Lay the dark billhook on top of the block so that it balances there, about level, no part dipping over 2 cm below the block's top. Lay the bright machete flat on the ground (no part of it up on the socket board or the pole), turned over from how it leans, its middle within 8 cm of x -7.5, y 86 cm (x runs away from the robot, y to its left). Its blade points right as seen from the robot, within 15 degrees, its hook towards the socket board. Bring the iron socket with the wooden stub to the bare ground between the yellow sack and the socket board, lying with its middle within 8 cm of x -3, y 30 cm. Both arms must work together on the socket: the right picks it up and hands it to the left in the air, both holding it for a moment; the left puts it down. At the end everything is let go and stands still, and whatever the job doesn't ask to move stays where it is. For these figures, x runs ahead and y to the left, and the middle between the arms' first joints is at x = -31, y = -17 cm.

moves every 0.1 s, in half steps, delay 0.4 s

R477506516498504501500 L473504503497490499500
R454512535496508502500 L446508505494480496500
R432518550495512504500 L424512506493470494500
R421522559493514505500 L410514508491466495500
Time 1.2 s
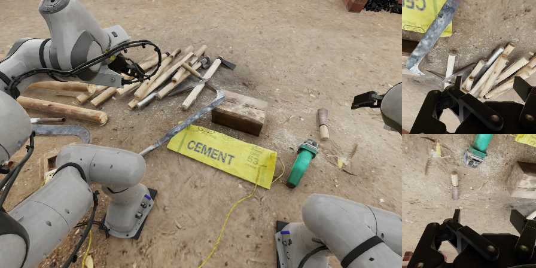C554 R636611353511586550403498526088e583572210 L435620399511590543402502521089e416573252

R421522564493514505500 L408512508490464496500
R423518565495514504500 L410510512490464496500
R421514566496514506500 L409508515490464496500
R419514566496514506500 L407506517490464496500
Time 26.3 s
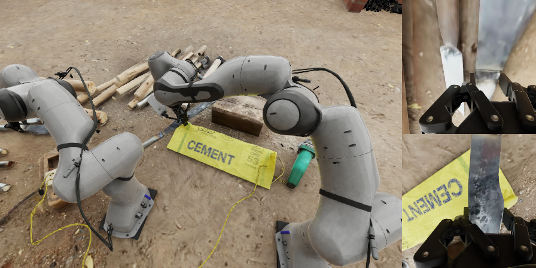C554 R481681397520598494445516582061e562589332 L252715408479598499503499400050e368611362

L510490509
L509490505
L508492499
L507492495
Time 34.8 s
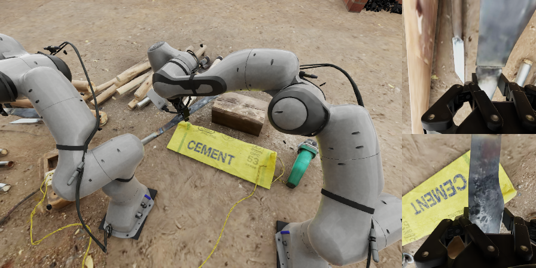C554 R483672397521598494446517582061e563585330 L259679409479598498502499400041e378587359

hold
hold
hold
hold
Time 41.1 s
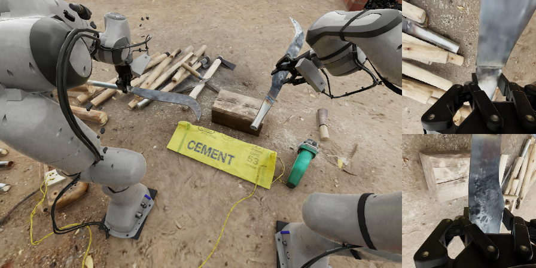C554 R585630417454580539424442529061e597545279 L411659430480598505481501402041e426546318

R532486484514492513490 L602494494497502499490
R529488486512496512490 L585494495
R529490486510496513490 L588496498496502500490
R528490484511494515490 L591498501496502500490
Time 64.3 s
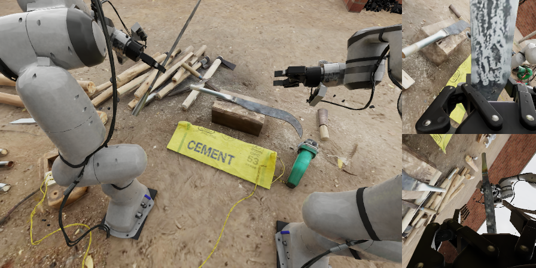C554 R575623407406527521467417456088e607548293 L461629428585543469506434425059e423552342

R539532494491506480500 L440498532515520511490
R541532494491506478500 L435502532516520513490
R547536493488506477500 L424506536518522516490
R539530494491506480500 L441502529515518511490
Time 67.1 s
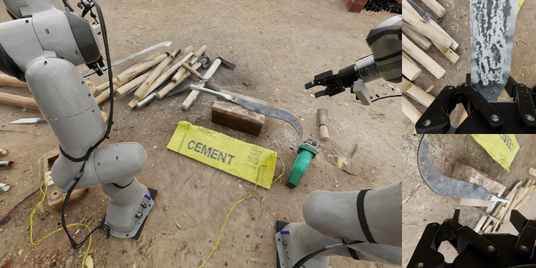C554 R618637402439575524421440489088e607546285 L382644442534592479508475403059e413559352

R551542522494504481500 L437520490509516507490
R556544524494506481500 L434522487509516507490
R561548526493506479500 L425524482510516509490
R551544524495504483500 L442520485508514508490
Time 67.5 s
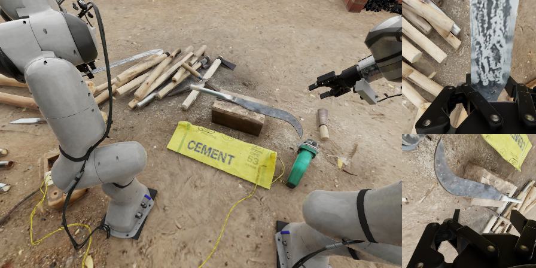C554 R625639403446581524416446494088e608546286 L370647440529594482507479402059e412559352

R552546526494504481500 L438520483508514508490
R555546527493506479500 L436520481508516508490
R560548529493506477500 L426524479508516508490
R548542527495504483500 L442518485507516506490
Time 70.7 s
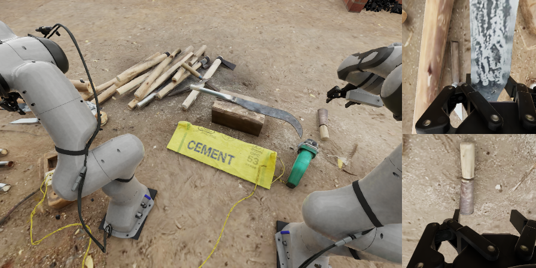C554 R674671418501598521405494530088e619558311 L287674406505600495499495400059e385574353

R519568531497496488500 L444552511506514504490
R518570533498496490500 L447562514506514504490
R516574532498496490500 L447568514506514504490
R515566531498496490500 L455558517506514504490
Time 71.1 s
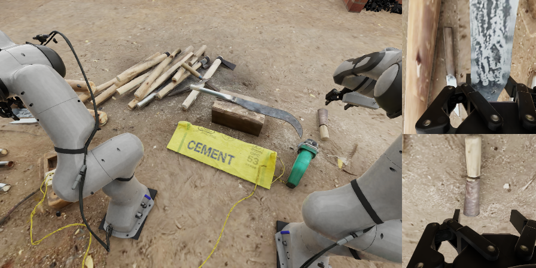C554 R678677420504598520405497532088e620562316 L278680402503600496498496400059e380579354

R512564528498496490500 L462556518506512504490
R509558527499494492500 L470548521507512501490
R506554526499494492500 L476542525507512501490
R506550524499494492500 L480536524507512501490
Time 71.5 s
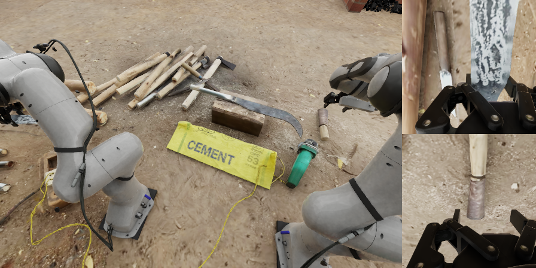C554 R680684422506598519406499533088e622565320 L272689400502600497498497400059e375586355

R503546523500494494500 L481530523505512502490
R502542521500494494500 L483524522505512502490
R502540521500494494500 L486520523505512502490
R501538519500494494500 L486518523507512501490
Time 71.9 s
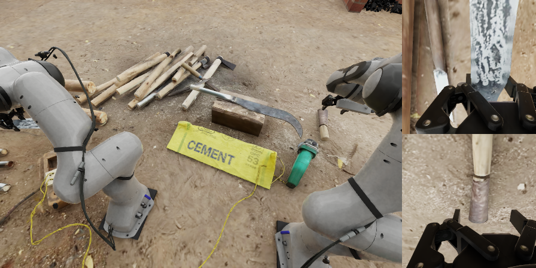C554 R681689423507598519406501533088e623568323 L268697399501600497498497400059e372591356

R501538519500494494500 L488518523507512501490
R501538519500494494500 L487518521507512501490
R499536518500494494500 L489514520507512501490
R499532518500494494500 L491510521507512501490
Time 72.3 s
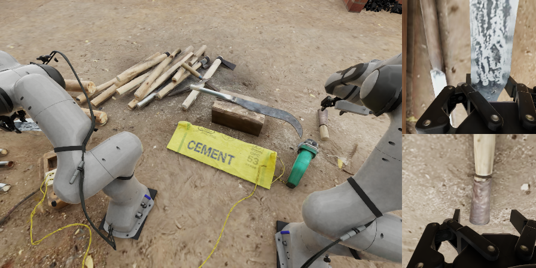C554 R682692424508598519406501533088e623570325 L267701399501600497497497400059e370595356

R498530516500494494500 L494504522507512501490
R498528516500494494500 L494500522504512500490
R497526514500494494500 L494500522504512500490
R497526514500494494500 L496500521504510500490
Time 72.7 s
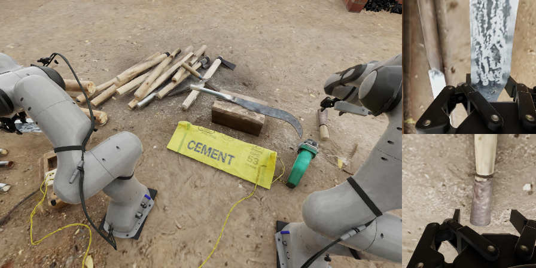C554 R682693424508598518406501533088e624571326 L266704399501600497497497400059e369596356

R497524512500494496500 L497502519504508500490
R498518510 L498502512504506500490
R502510506 L498502505
R503500501
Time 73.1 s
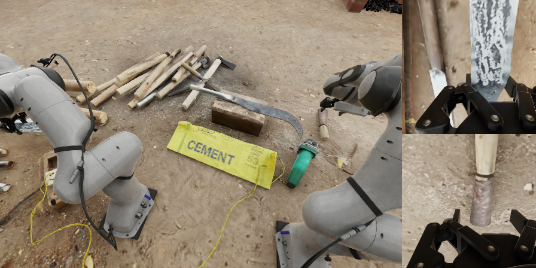C554 R683694425509598519406502533088e624572326 L265704400500600498495498400059e369597356

R502496499
R501494497
R500496496
R500496496
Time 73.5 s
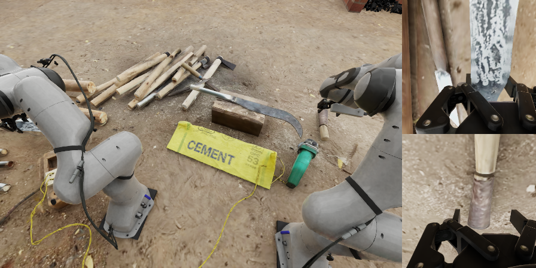C554 R682697427510598519405504531088e624574328 L265704402500600500492500400059e368598356

R498496494
R498496494
R498496494
R498498494
R498496494
R495518489496502502500 L504518498
R493538483493502505500 L504538498
R492552486493502505500 L503550497
R496562495495502504500 L503554497
R499564503 L501546497
R501562513 L499536498
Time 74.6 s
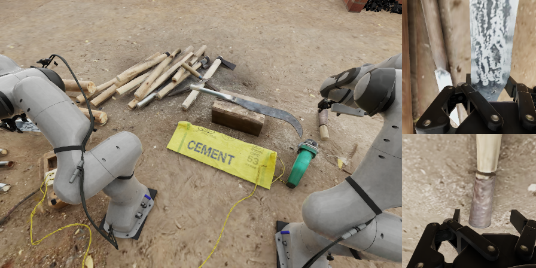C554 R682697427510598519405504531088e624574328 L265705402500600500492500400059e368598356

R504552520 L497524499
R506542524 L497516499
R505530522 L496508502
R505520522 L496504502
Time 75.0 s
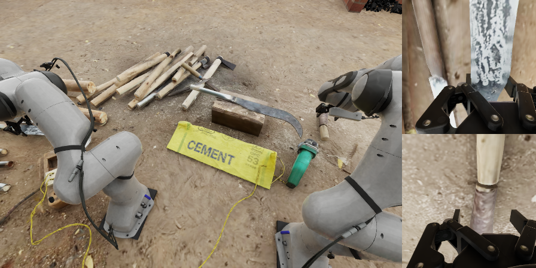C554 R682704424509598515405504531088e625576330 L266712402500600500492500400059e367601357

R504514520 L496500502
R503512518 L496500502
R501512517503502501460 L496500502500500500514
R500514515503502501460 L496500502500500500513
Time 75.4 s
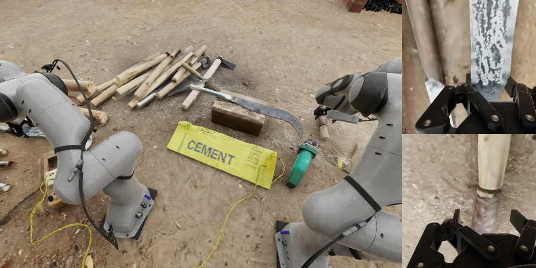C554 R682709424509598515405504531088e626579332 L266715402500600500492500400059e367603357

R500514515503502501460 L498502501499500498513
R500512511503502501460 L503506497499500498506
R500506506503502501460 L513520490
R502502504502502499460 L518524490496500495500
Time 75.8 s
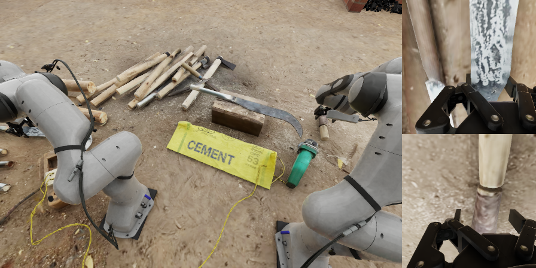C554 R682709425509598515405504531080e626580332 L265714402500600500492500400063e367603357

R500498500500502500460 L516522491
R500498500500502500460 L512516493
R500498500500502500460 L507508495
L503502497
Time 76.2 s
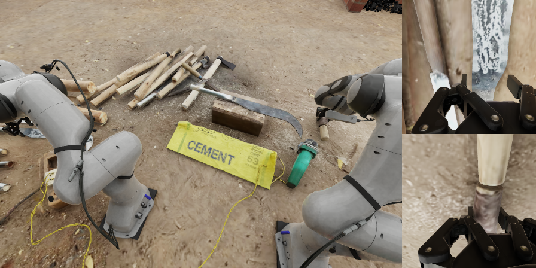C554 R682711426509598516405503531047e627582333 L263712403499600501492501400072e366603357

hold
L500496500
L500496500
R501472502 L502470499
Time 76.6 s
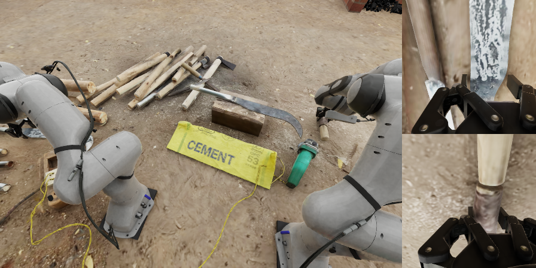C554 R682711426509598516405503532047e627582333 L265715402500600500492500400072e366604357

R499446503 L502444499
R499414509 L506416500
R498388510 L512394497
R493364514 L522380495
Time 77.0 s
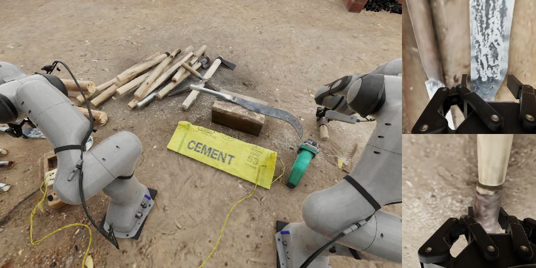C554 R682711426509598516405503532047e627581333 L265715402501600500492500400072e366603357

R492352516 L532372493
R491348519 L540370492
R491350521495498498490 L544372492
R494390507495498498490 L537410491
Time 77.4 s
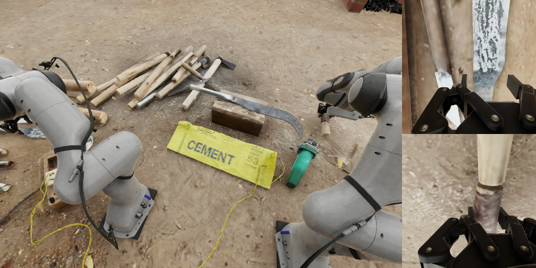C554 R683704430509598518406502533047e626579332 L265705404499600501491501400072e368599356

R498430494493498499490 L528448488
R499464483493498499490 L518482486
R502482480492498497490 L511500485
R503484481492498497490 L506504489
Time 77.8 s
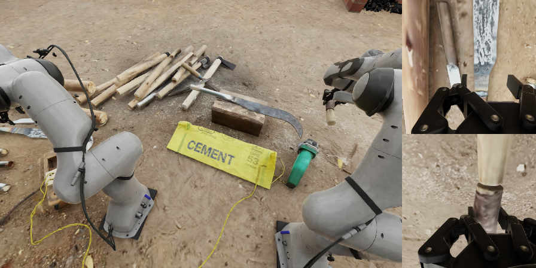C554 R682685436508598519406501533047e623574328 L268687405499600501490501400072e373589355

R503484481492498497490 L501498497
R500482485 L497492503
R498482490 L495490504
R498484494 L495492504
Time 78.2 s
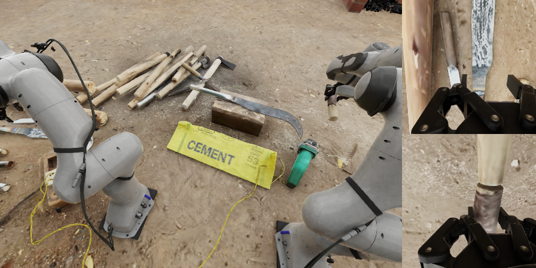C554 R681680436508598519405501533047e623572327 L271683403501600500492500400072e375584354

R497490497 L496496502
R498496496
R499502498
R499506498 L498504501
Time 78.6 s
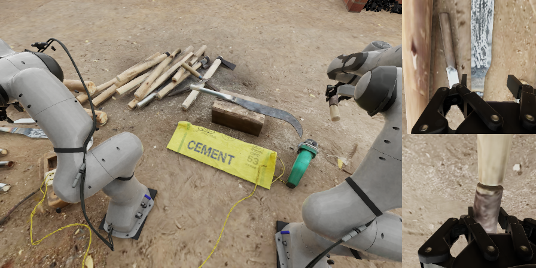C554 R682679435509598516405503532047e622572327 L271683403501600499492499400072e376584354

R499506498 L498504501
R499504498
L496502502
L496502502
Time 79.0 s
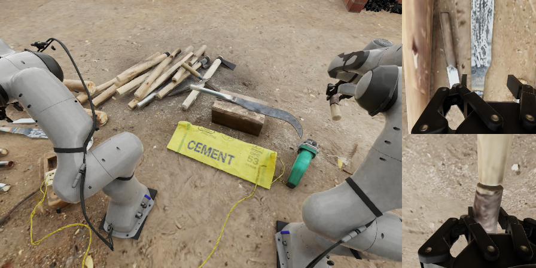C554 R682677434509598516405503532047e622571326 L271682403500600499492499400072e376584354

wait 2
R480488489500506506490 L524490510500500496500
R458474477501512513490 L551476518499500492500
R438462465500516520490 L577464524497500488500
R441464468500514520490 L573464519497498488500
R433458465501514523490 L582458515495498487500
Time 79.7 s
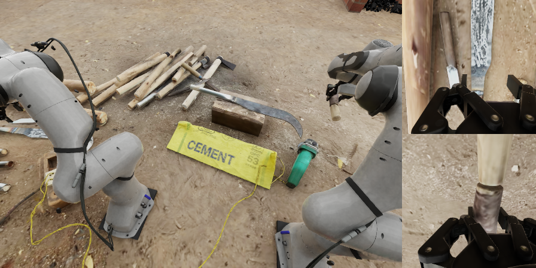C554 R682678434509598516405503532047e622571326 L271682403500600499492499400072e376583354

R428458463500516526490 L586454509494498485500
R419458458501518528490 L595452510495498483500
R434466467500514522490 L576460505496498486500
R431464466500516522490 L578460506496498486500
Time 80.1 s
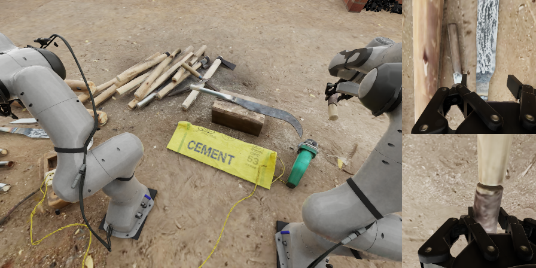C554 R676674431504599515408498538047e620567323 L278679407503600499492499400072e379581355

R429462465499518524490 L586460507495498487500
R419460462499520529490 L595456510494498485500
R434466471499514522490 L577462509495498487500
R432464472499514522490 L580460510496498486500
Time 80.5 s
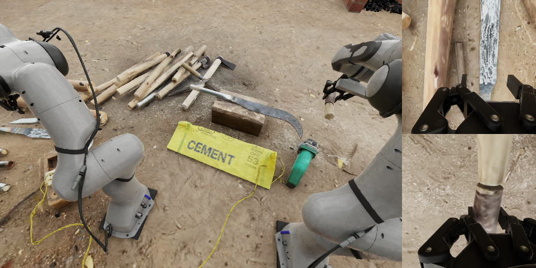C554 R668669426496599514411490545047e618562318 L288674411508600497492498400072e384576355

R430462473497516525490 L584460508496498484500
R420460471498520527490 L593456511495498483500
R437466479499516522490 L577462507496498486500
R434466478499516522490 L580462510496500486500
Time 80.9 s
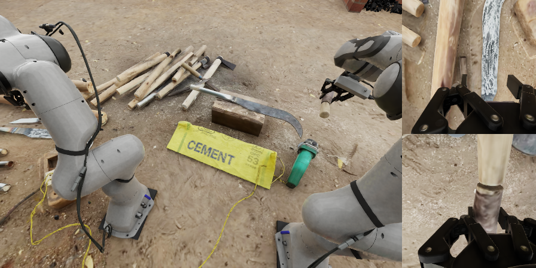C554 R659665421488598513417483553047e616558312 L299669413513599495493496400072e388572354

R430464477497516525490 L586460507494500485500
R421462477496518528490 L595458510493498483500
R437468483499516522490 L577464507495498487500
R435466484497516523490 L579462508496498486500
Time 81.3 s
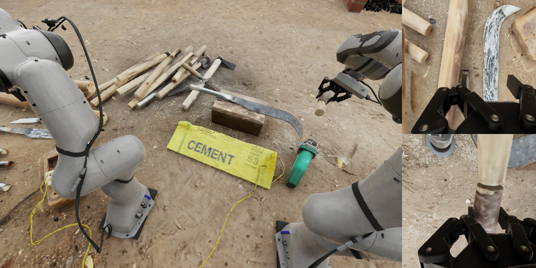C554 R651661417479597512423476560047e614555308 L309665416519598493493494400072e392569353

R430466484496518526490 L585462506496498484500
R422462481495518528490 L594458508495498483500
R436468488499514522490 L577464507496498486500
R436466488497514523490 L582464509496498484500
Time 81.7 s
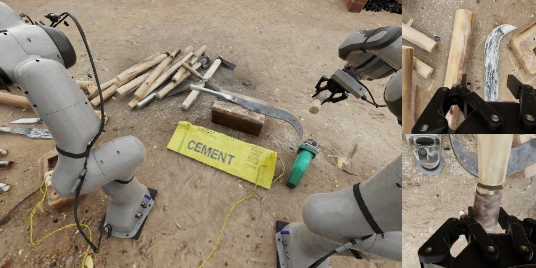C554 R642658413471595511431471566047e613553304 L320661418524597491493492401072e395566352

R432466487496516526490 L588464508497498482500
R423464487495520528490 L598462511496498480500
R439468493497516523490 L578466511497498484500
R436468492495516524490 L583464511497496484500
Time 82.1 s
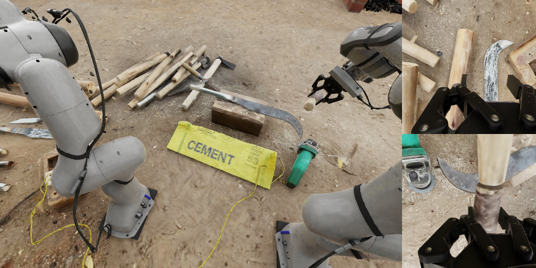C554 R634655410463592510439467572047e611551301 L331657420530595488492490401072e398564351

R432468492493516525490 L589464510499496481500
R425466492492518527490 L600460510498496479500
R440470497494514522490 L579466508499496483500
R438468498495514524490 L583466506497498484500
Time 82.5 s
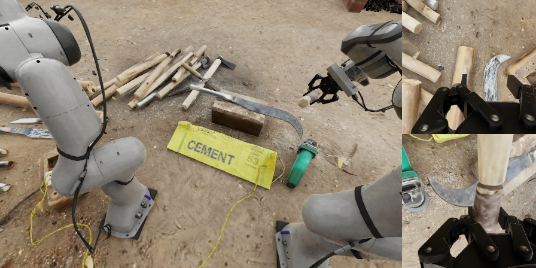C554 R625652407455589510447464577047e610550298 L342653422535592485492487401072e401562350

R434468497494516526490 L589464506497496482500
R428466498491518530490 L601462508495496478500
R441470499493514525490 L581468507497498482500
R440470501492514523490 L583468506497498482500
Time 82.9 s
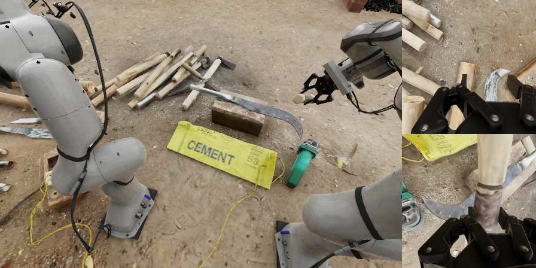C554 R617650405448585509456464582047e609549296 L353650423541590484492486401072e403560349

R436470503491516525490 L587466507499496481500
R427468502490518528490 L598464506497496477500
R441470505493514525490 L580466503497498482500
R441470505493514525490 L581466503497498482500
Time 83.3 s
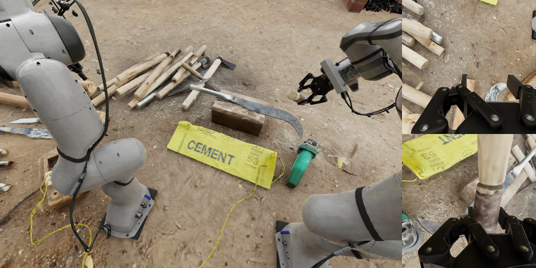C554 R609648404440580508465464587047e608548295 L364647424548586481491484402072e406559348

R440470506489516526490 L588466504496498480500
R432470505488516529490 L599464504495496478500
R444472506491514525490 L580470503497496482500
R443472509491514525490 L581470503497498482500
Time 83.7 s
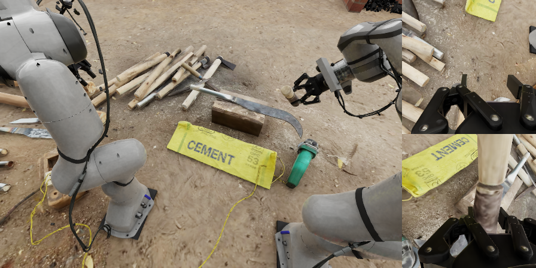C554 R601646403434574508473466590047e608548294 L376644426554582480490482402072e408558347

R440472512489514526490 L587468500496498480500
R434470513486516530490 L598464500495496478500
R447472514491512525490 L578468500497498482500
R445476514489512526490 L582468498497498482500
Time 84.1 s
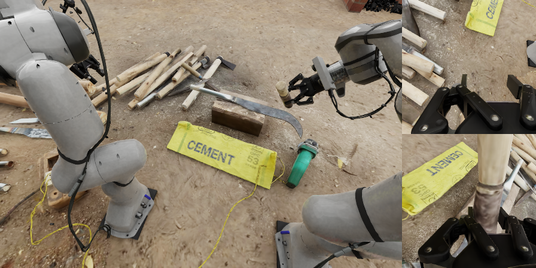C554 R594645402427568508482470594047e607548294 L387642427560577478490480402072e410557347

R444478517487514527490 L588468498496498480500
R437478520485514530490 L599466498494496476500
R450480521489512526490 L577470498496496480500
R448482522487512527490 L580470499496498480500
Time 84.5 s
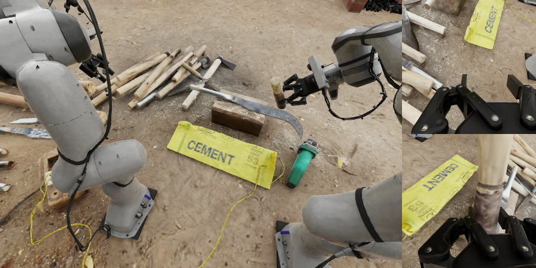C554 R586644402422562508489474596047e606548294 L399640427566572476489478403072e412556346

R447482524486512530490 L584468497495498478500
R439480526485514532490 L597466498494498476500
R452482525489512526490 L577470498497498482500
R450482525487512527490 L579470497496498480500
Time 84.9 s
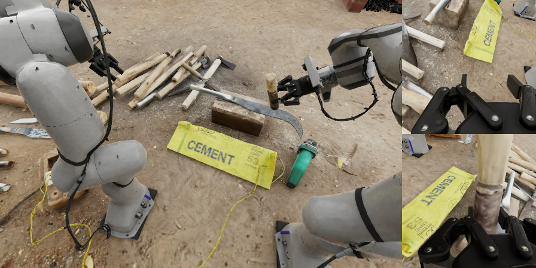C554 R579643402417555508496480598047e606548295 L411638427571565475488477404072e414555345

R447480524486512528490 L584468497496496480500
R439478526485514530490 L595464499494496476500
R452480525487512527490 L575468499496498480500
R452480525487512527490 L577468498496498480505
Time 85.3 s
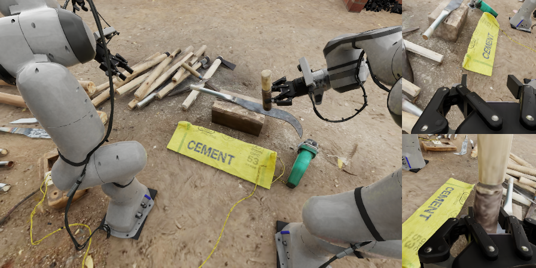C554 R572643402412547508502487599047e606549297 L423637427577559473486475404072e416554344

R450480525486512530490 L582466498496496480505
R444478526483514533490 L592464498496496476500
R454480526487512527490 L574468499497498482500
R453480526487512527490 L576468501497498482500
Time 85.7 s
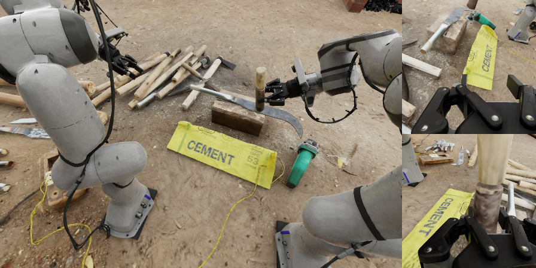C554 R564643403409540509508494600047e605550299 L435635427581551472485473405073e417554344

R449478528486512530490 L580468503496496480500
R443476529483514533490 L590466503496496476500
R454478526488512529490 L571470503499496481500
R451480527487512527490 L575472503497496482500
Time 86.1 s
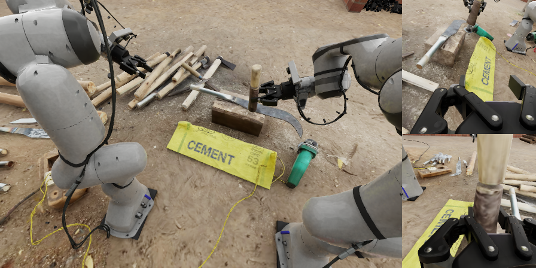C554 R557643403406532511512502599047e605550301 L446633426585543471483471406077e419553343

R446478527486512530490 L580472503497496482500
R437476531485514532490 L591472505497494482500
R449478528487512527490 L572476507498494486500
R443480530489512526490 L575478503501494487500
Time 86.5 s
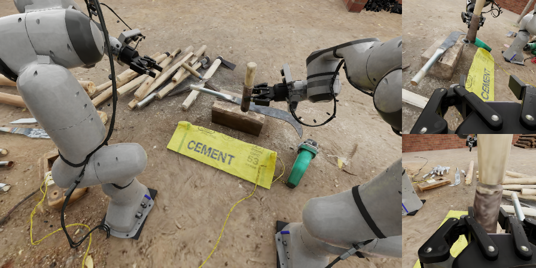C554 R550643404404523513516510598047e604551303 L458631426589535470480470407077e421553344

R436480533487512525490 L579478502501494487500
R425480538487514527490 L589478500500494485500
R439482535490512522490 L570480501500496489500
R436486538491510519490 L573484498501496491500
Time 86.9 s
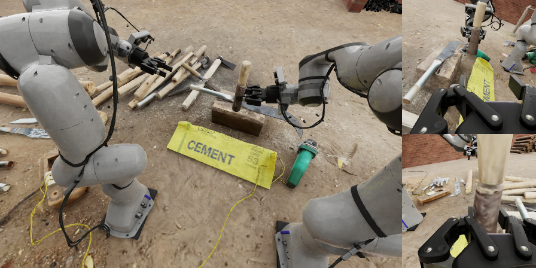C554 R541643405402515516519518597047e603552306 L470630425591527469478468408077e423553344

R434488543492510516490 L576484496501494491500
R425486549492512516490 L587484496501494491500
R440486549495510513490 L570484497501494493500
R435486551496508510490 L571488494501494493500
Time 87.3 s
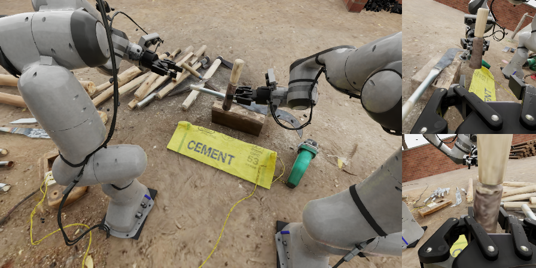C554 R531642406402507518519525595047e601554308 L482630424592522469477468408077e425553343

R432486555498508510490 L575488492502494495500
R421484559498510510490 L584492488502494495500
R436486555497508508490 L568488491504496494500
R459486548497508508490 L566488492505496496500
